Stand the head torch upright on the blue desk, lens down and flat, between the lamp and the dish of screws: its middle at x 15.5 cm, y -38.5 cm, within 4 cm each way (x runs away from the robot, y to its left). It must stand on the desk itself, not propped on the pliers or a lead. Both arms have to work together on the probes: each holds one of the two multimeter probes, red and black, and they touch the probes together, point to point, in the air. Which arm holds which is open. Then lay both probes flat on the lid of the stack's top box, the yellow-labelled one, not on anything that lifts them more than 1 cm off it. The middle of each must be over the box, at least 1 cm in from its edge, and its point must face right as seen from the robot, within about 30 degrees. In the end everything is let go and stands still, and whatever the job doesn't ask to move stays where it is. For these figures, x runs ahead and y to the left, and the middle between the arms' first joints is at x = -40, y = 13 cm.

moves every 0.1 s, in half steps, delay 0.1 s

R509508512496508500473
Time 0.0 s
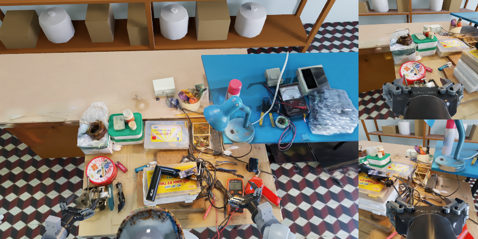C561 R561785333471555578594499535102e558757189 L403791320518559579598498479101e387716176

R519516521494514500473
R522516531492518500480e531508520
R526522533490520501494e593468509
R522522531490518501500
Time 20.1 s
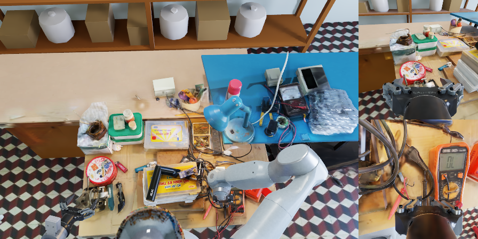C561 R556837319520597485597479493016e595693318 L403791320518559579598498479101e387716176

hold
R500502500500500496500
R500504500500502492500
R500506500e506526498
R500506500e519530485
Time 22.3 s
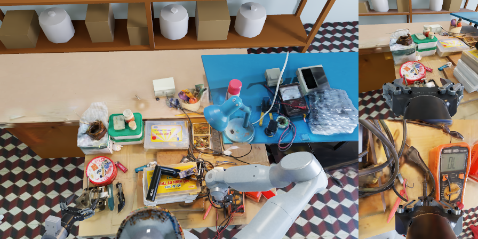C561 R557839319524596485597475493010e599701315 L403791320518559579598498479101e387716176

R498484500 L525484511496504496460
R498470500 L549470521491510490460
R496430506 L582442539489518487460
R493398510e540464456 L601432544485522485460
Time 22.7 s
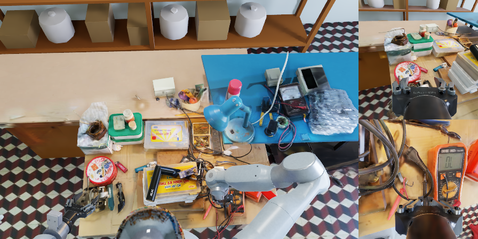C561 R557834318524596484596475493010e602698312 L409788323524562574597491476066e382717181

R497392512503482518492e573460406 L605424546487522485460e400498604
R502404506506468534492 L595432543487520485471e396476618
R512426499506470532492 L592446535485522489487
R508446498503474526492 L592446533487520491500
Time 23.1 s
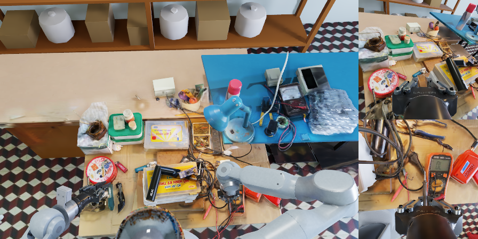C561 R558815320512599489599489507010e614690295 L430774331542566562590476464021e364717201

R512460501503476520492 L595458523488520493500
R512466505505478516492 L601470512488520497500e440416652
R525462509505476510492e453348517 L582484503490514501500e461418628
R531464510504476508492e449368511 L564492498494512502500
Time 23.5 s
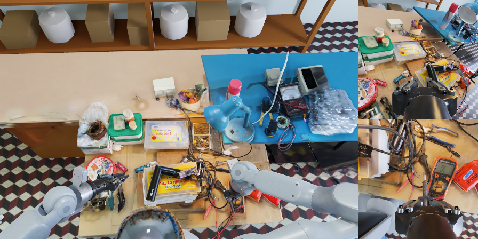C561 R558808319498600491597504525010e617678283 L450766335553569550584468456019e351707229

R535464512504470506492 L556498493494510502500
R535464514504466506492 L556500491496508504500
R537464522506460504492e467434486 L573500486494512506500
R541464524508456502492e471442484 L591502481492516508500
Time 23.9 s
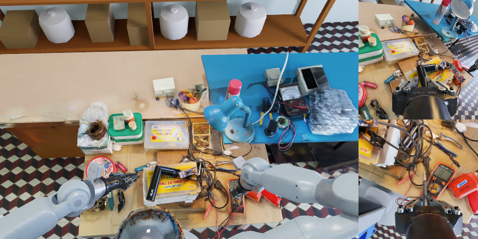C561 R563801321494600493587509548010e609659283 L462766334554572544582468452019e350695250

R544462526510454501492 L607504478493518510500
R542462528510452503492 L617506475491518511500
R544458532510446503492e454436493 L625506475491520511500
R550454533510442501492e446434495 L629504479491522511500
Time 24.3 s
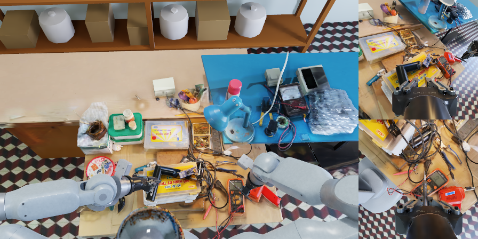C561 R570794326492600497564508577010e605649278 L484767329554578532578469445019e361679284

R558450531510440499492 L631504479491520511500
R554452533512440503492 L631502483491518511500
R544460530510454503492 L629520477489516511500
R535470522506470502492 L623536475489514511500
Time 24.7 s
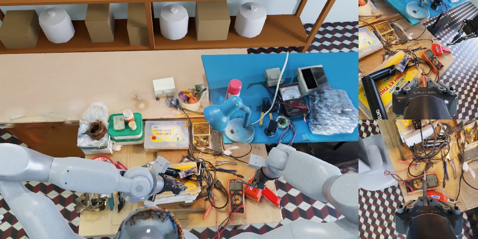C561 R579785331490599500525503597010e598640276 L511768324551584518572470437019e388671313

R519484513504484500492 L598570466486506509500
R508494508 L578592466486498509500e602596566
R502498504 L550614459484494509500e575628554
R502498504 L542616460486490507500
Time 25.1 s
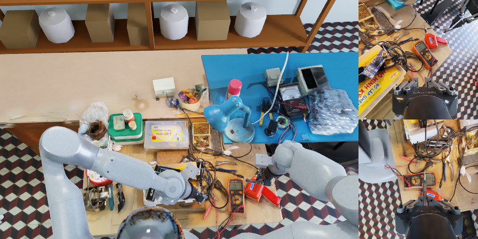C561 R582782333489599501515501599010e598639274 L529784316545589508572469437019e413682329

R502498502 L522626471492488508500
L515632475497488510500e551632509
L498630492501486514500e534632500
L494624498505486512500
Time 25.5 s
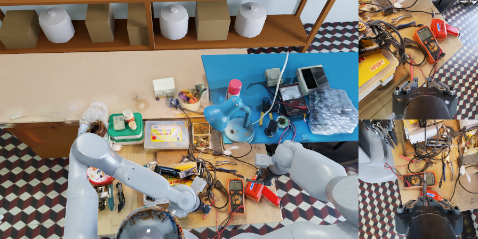C561 R582782333489599501515501599010e598639274 L533810310539592507578471445019e425705333

L496602508506492508500
L496590506502496506500
L503560510
L502542506e504534492
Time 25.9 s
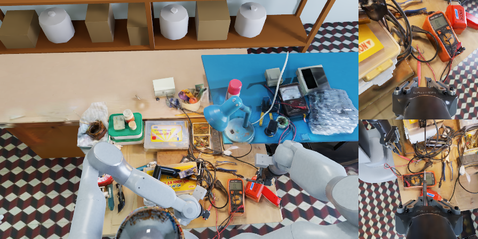C561 R582782333489599501515500599010e598639274 L533829311534593512583477449019e432719332

L502520504e498522494
L500508502
L498500504
hold
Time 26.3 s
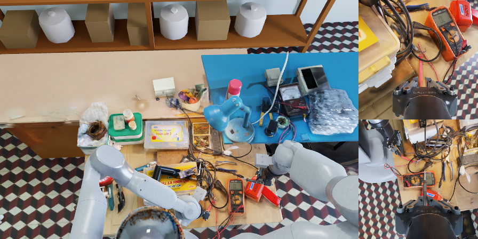C561 R582782333489599501515500599010e598639274 L533833311534593512583477449019e432723331

hold
L502506502
L502510500
L504512498
L504514496
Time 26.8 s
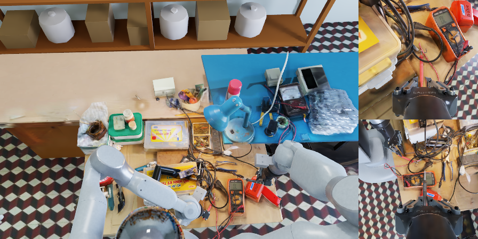C561 R582782333489599501515500599010e598639274 L533834311533593512583477449019e432724331

L502514498
L500514498
L502512498
L502510498
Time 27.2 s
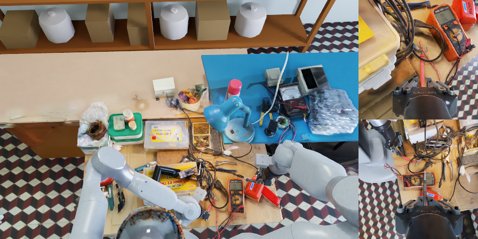C561 R582782333489599501515500599010e598639274 L533837311533593512583477449019e433725330

L502510498
L502510498
L502510496
L502508496
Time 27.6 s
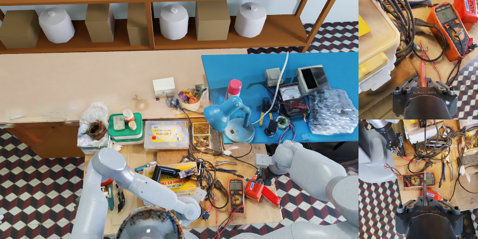C561 R582782333489599501515500599010e598639274 L534839311533593512583477449019e433727330

L500508498
L500500500
L500500500
L500498500
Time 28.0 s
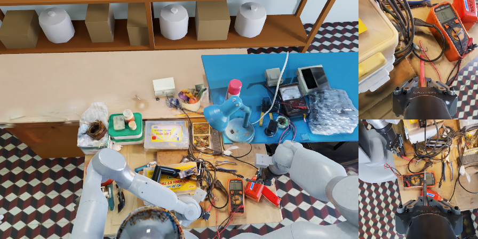C561 R582782333489599501515500599010e598639274 L534839311534593512583477449019e433727330

hold
hold
L500502500500500500494
L500504500500500500494
L500504500500500500491
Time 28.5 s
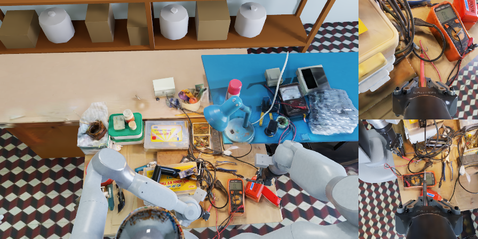C561 R582782333489599501515500599010e598639274 L534839311534593512583477449016e433727330

L500502498500500500493
L500502498500500500494
L500502496500500500495
L500502496500500500495
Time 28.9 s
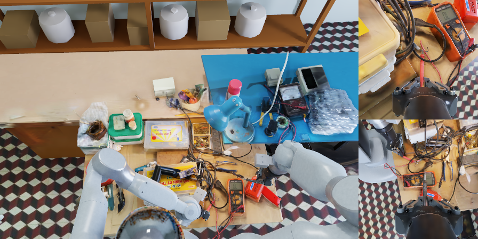C561 R582782333489599501515500599010e598639274 L534839312534593512583477449010e433727330

L500502498500500500495
L493498488500494500490
L485494477500486500491
L480462467500486500491
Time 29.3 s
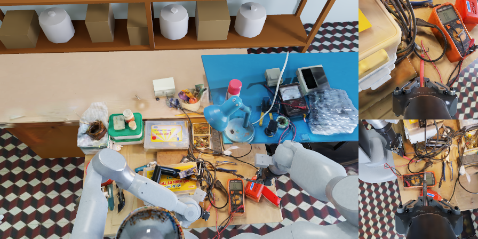C561 R582782333489599501515500599010e598639274 L533839311533593514585477452010e432727330

L480432469498488500491
L499390488496504494491
L512370507495516490491e461414518
L518360527497522488491e451406513
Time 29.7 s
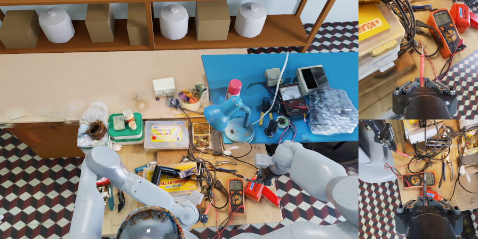C561 R582782333489599501515500599010e598639274 L530823307534593513585475454010e428721331

L517362525495528488491
L498364528501526490491
L480364529510522491491
R476498495 L451380525518534495491e410434475
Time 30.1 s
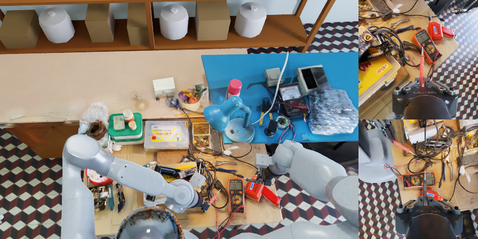C561 R582782333489599501515500599010e597639274 L531796312542591505574470440010e416703331

R451496491 L432394530528542496491e398432462
R415492485500496504492 L422438532530546500491
R395490480500496504492 L424470530532552502491
R384490476500496504492e506506502 L427498528526546505491e431452456
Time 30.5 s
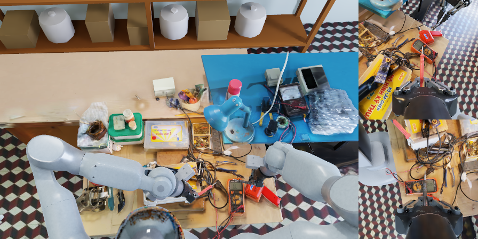C561 R571781332489599502514500599010e596638274 L518779319545589509549483414010e398690324

R384492474500494504492e510512507 L435504526524540503491e447444457
R407496479498496506492 L451504521518530503491
R433496484 L463506510510518503491
R469500492 L484500507506510502491e495472490
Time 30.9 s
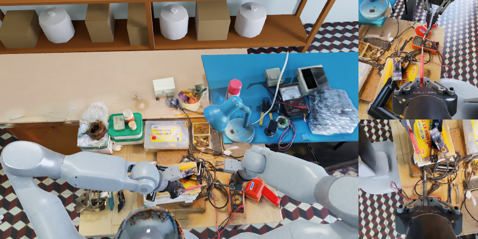C561 R551779328486599501512500599010e597639276 L507779324546588510525498403010e387683317

R488500495 L494500502e504472496
hold
hold
hold
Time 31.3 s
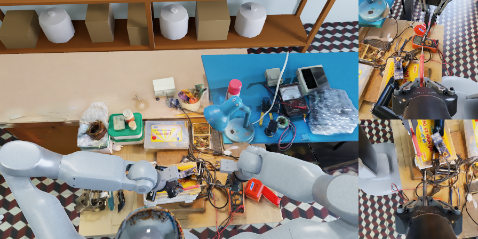C561 R549779327486599501512500599010e596639277 L505779324546588510522500402010e387680316

hold
R496502498
R492504496
R488504495
R490502495
R490502497
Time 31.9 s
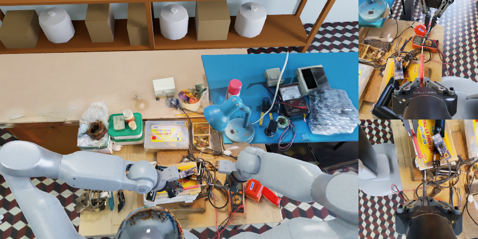C561 R547780327486599501512501599010e596639278 L506779324546588510522500402010e387680316

R490502499e483490511
R490502499e481486511
R492500498
R494500498
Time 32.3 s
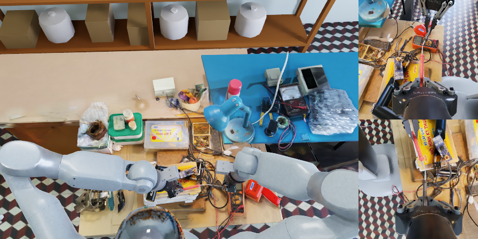C561 R546780326486599501512501599010e594637279 L506779324546588510522500402010e387680316

R500500500
hold
hold
hold
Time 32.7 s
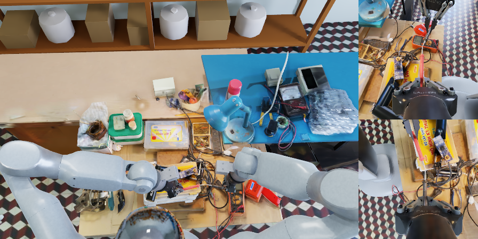C561 R545780326486599501512501599010e593637280 L505779324546588510522500402010e386680316

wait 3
R516498503502484498492 L472500506500500504492
R534496504506468498492 L445502511498502508492
R540494506506446498492 L428526538495510522491e519428487
R534494506506426496492 L425550560494516536492e581392511
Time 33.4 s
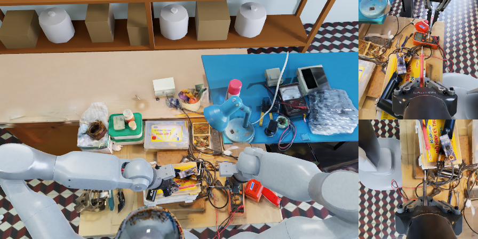C561 R549779326486599501493498600010e593637278 L499780325542590508519499402010e385677314

R525494509508420494492e504504502 L449558561500508528492
R514494507506418492492e508510504 L474560532501502512492
R504494508506416494492 L488548505e539486516
R507496510506416494492 L494532500e545468509
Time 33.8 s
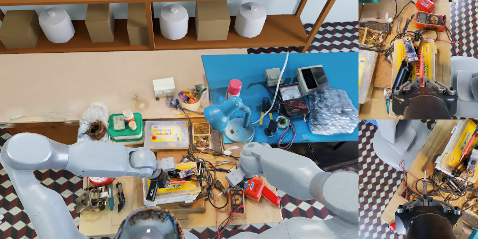C561 R554778327492600498437496578010e594637278 L491791333529596504513500401010e396667317

R506496506504416494492 L494514502
R506496508504416494492e526524497 L494508500
R504496508506420496492e539534490 Le534466496
R502496506506422498492 Le542456496
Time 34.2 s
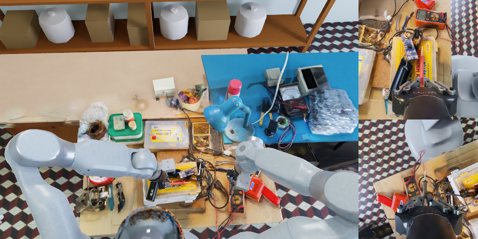C561 R556777329498600498403499526010e596639279 L491793333529596504513500401010e401663318

R498496502504440498492 L492502500
R494496502502462500492 L494504498
R496498500500482500492 Le522480497
R496500498e492492502 Le524478497
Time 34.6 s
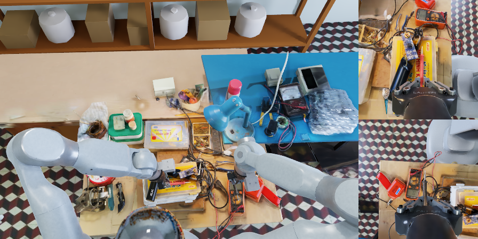C561 R557777330501600500401501488010e602644277 L491793333528596504513500401010e405658317

Re490490503
hold
hold
hold
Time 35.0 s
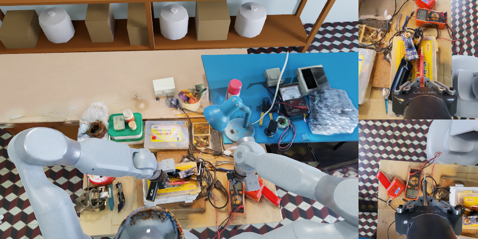C561 R557777329500600500401500487010e601644277 L491793333528596504513501401010e407657317

hold
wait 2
L500502500
L500506500
L500508500
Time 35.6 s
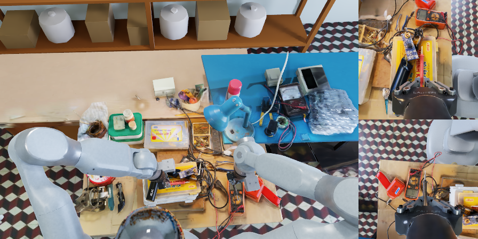C561 R557777329500600500401500487010e601644277 L491794333528596504513500401010e408656317

L498508500e516494503
L498508502e516492501
L498508502
L500500500
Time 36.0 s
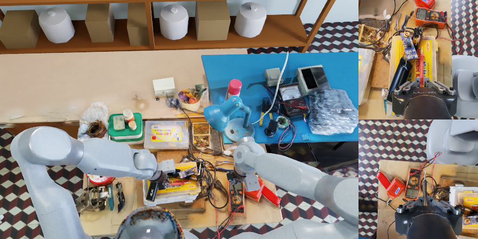C561 R557777329500600500401500487010e601644277 L491795333528596504513500401010e410655317

hold
hold
hold
R490500501502484502492 L498500500500500500514
R480500501504468502492 L500500500500500500509
